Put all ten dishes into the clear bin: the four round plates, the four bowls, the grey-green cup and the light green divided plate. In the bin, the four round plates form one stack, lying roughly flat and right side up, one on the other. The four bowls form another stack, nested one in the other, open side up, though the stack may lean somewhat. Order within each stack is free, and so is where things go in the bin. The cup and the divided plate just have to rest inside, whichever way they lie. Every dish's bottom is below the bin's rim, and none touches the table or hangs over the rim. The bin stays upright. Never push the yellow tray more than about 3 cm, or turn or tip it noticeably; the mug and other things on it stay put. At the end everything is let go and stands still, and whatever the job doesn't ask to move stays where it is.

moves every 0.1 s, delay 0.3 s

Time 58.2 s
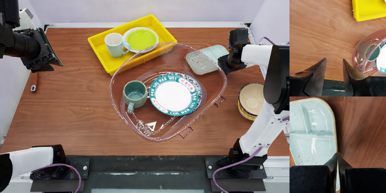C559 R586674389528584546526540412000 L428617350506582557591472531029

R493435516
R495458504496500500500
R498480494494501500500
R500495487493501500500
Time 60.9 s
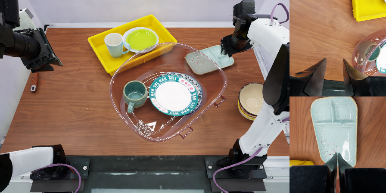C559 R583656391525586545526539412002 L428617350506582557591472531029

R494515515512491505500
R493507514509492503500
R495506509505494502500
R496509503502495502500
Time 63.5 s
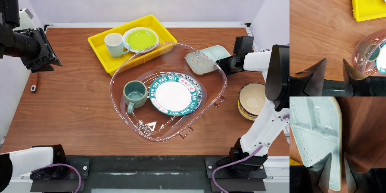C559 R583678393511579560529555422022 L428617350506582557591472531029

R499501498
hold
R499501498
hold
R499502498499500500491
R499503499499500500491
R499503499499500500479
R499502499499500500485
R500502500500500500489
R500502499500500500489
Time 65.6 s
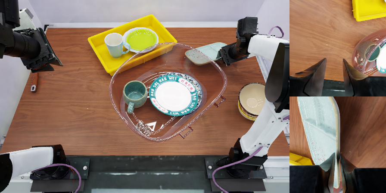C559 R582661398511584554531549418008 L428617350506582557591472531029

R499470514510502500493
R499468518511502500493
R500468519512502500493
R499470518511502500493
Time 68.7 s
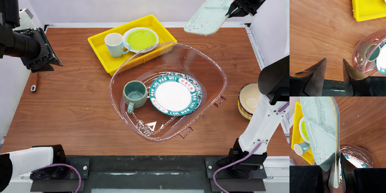C559 R568608392488582556581541457008 L428617350506582557591472531029

R456523432490451494493
R457531435490451494493
R459540441491451495493
R461544449492451496493
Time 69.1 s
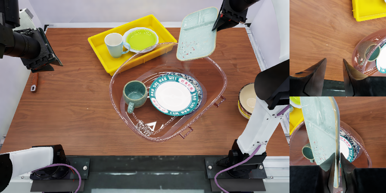C559 R554611378475587542595530495008 L428617350506582557591472531029

R463555456494457498493
R462563459496464499493
R470565466496476501493
R477560474497485503493
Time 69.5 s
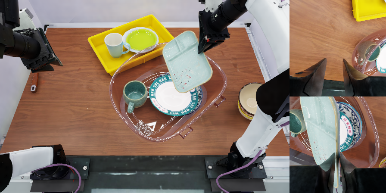C559 R542624365468592524591522534008 L428617350506582557591472531029

R492550489498492504493
R504546498499496505493
R510543500498496504493
R515547499496496503493
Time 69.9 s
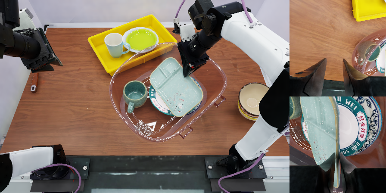C559 R534644357467593516584521550008 L428617350506582557591472531029

R516550498495495500493
R516552497494495498492
R513546493493495497492
R511540489492495495491
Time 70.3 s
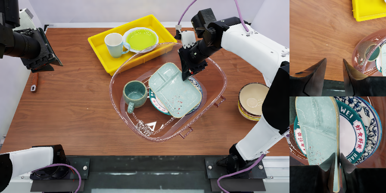C559 R536651361460589520582525551009 L428617350506582557591472531029

R510535486491496494514
R512534481489497493513
R513533476487497493511
R511528473486497495500
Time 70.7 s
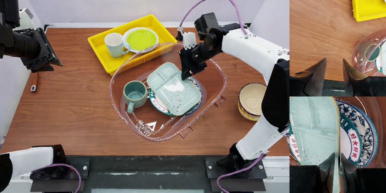C559 R536654365457587524581525553010 L428617350506582557591472531029

R510523475487497495500
R508514480490498497500
R509495483492499498500
R512482483492500498500
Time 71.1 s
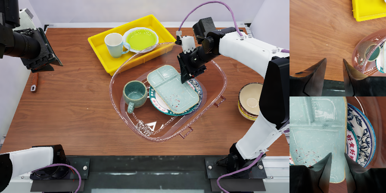C559 R538661363461590520581523554022 L428617350506582557591472531029

R511461487493501498500
R507440495495501499500
R502445502
R502463501
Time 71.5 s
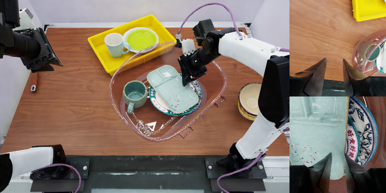C559 R540660359463592513581525553021 L428617350506582557591472531029

R504488492497501500500
R504494492497501500500
R502494498
R501493500
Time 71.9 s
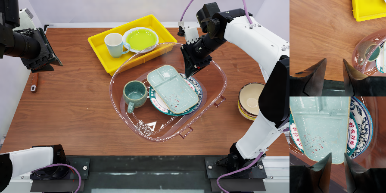C559 R540647361463592515581524554021 L428617350506582557591472531029

R501493501
R500493502
R499493502
R498493503
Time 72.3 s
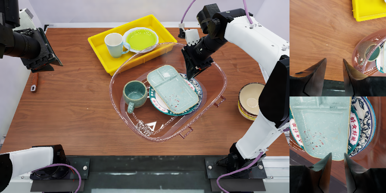C559 R541648359464592512581525553021 L428617350506582557591472531029

R498494502
R498495502
R498496501
R498497501
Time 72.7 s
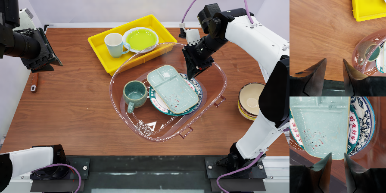C559 R541647360464592512581525553021 L428617350506582557591472531029

R498498500
hold
hold
hold
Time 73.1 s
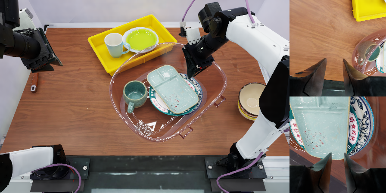C559 R541646360463592513581525553021 L428617350506582557591472531029

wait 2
R512481494499506501500
R524460487499511501500
R540452478499523503500
R550452472500533504500
R554469464497540506500
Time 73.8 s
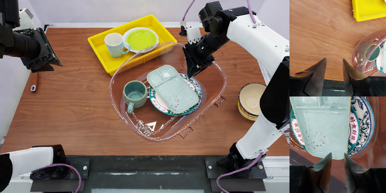C559 R543643360463592514582526551021 L428617350506582557591472531029

R553486462494543507500
R549503465492544508500
R545509470492544508500
R541513474494544508500
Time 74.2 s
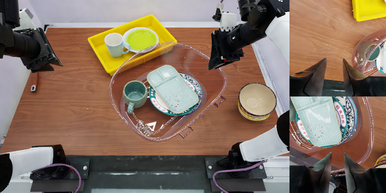C559 R560626353466587535594528520021 L428617350506582557591472531029

R540513477496544508500
R539516477498544508500
R540518478499544507500
R539520477500544506500
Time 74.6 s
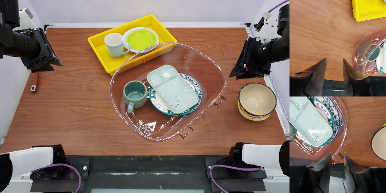C559 R572626344476587544592535482021 L428617350506582557591472531029

R538520475500544505500
R534520476500545504500
R532519477500545503500
R532520477499546503500
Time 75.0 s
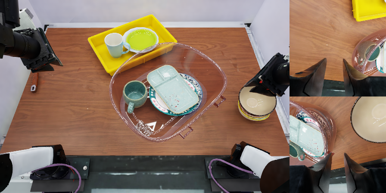C559 R585630333494584553568543441021 L428617350506582557591472531029

R534521475499547503500
R544528472498542502500
R551535470498537502500
R545543481497524501500
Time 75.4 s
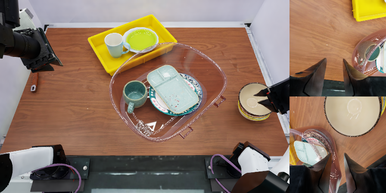C559 R591633325514583555535548419021 L428617350506582557591472531029

R534548493497511500500
R518535504
R513520506499497497500
R511507505499497496500
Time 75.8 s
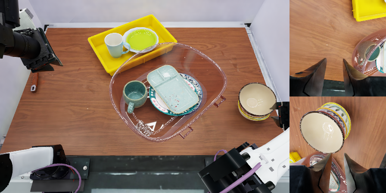C559 R603644316530584546502547412021 L428617350506582557591472531029

R509506503499497497500
R506507501498497498500
R505508501498497499500
R503508501498498500500
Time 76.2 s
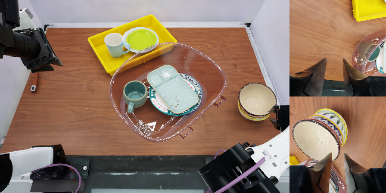C559 R605647317531583546503548412021 L428617350506582557591472531029

R502506500
R501503499
hold
hold
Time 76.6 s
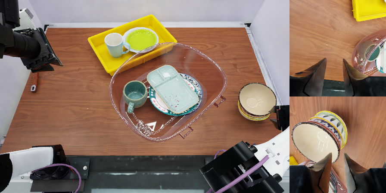C559 R606648318530583546505547412021 L428617350506582557591472531029

hold
hold
R498511506
R496521512
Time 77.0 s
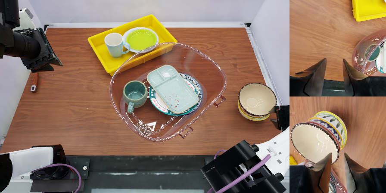C559 R606648318530583546506547412021 L428617350506582557591472531029

R497527516
R501524516500504499500
R508517514501506498500
R510513513502507497500
R510507509502506498500
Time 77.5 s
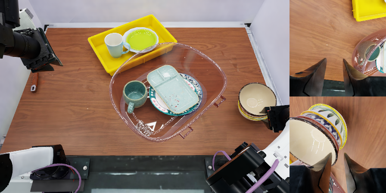C559 R602657321526585546511545411021 L428617350506582557591472531029

R509502506502506498500
R507499503501505499500
R505499502501505499500
R503500501500504500479
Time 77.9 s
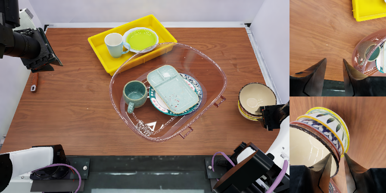C559 R604660324528584547510546412021 L428617350506582557591472531029

R503500500500504500479
R502500500500503501485
R502499500500502500485
R502499500500502500485
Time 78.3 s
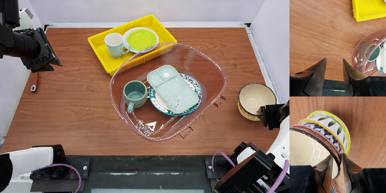C559 R604660325529584547508546412016 L428617350506582557591472531029

R502487500
R502475500
R500459500
R498445502
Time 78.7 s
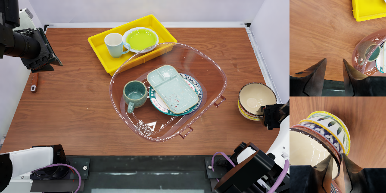C559 R604660325529584546506547412016 L428617350506582557591472531029

R494438505503499498490
R490436509505498498490
R489455507504498500490
R491472504504499501490
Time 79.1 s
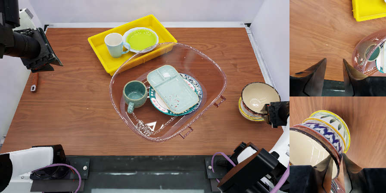C559 R605651323531586541504542409016 L428617350506582557591472531029

R494485502504500501490
R496487503504499501490
R498485506505498499490
R499484508506498499490
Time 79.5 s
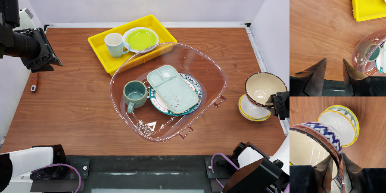C559 R603643324530586540505541409015 L428617350506582557591472531029

R500484509507498498490
R500486508506498499490
R499491507505498499490
R499494505504499500490
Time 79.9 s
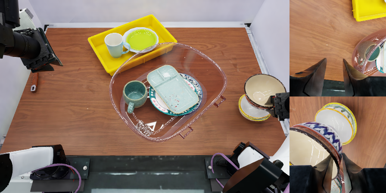C559 R602642324530586541505541409015 L428617350506582557591472531029

R500497503
R501498502
R502499502
R502499501
